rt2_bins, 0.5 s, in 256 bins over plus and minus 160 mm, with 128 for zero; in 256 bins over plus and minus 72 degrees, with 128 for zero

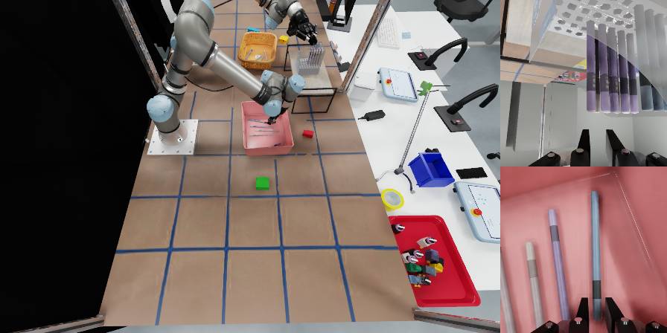R 533 -277 23, -33 9 -94, 25 97 0, 17. L 756 4 317, 46 -82 -35, 87 49 0, 17. Camera 420 -1111 979, 0 49 -87, 100 -1 -1

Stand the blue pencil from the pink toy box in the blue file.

0 128 128 128 128 128 128 205 79 222 132 124 165 141 205
